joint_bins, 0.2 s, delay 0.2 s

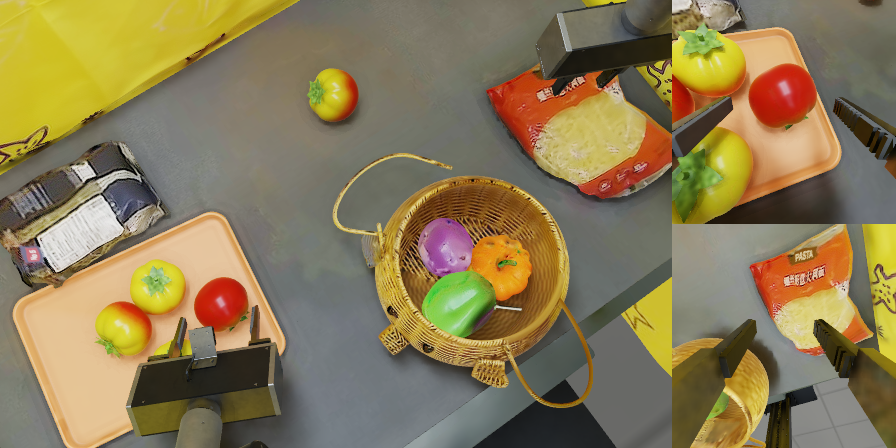R joints 148 -87 -84 -77 -3 131 17, 460 -332 182, 6 2 -100, -40 -91 -4, 49. L joints -88 -117 103 -111 8 76 21, 490 183 68, 56 -36 -75, -44 -89 9, 87. Camera 287 146 1116, 21 -14 -97, -57 -82 0

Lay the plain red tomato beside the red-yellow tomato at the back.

128 128 128 128 128 128 128 138 125 129 126 139 126 119 127 241
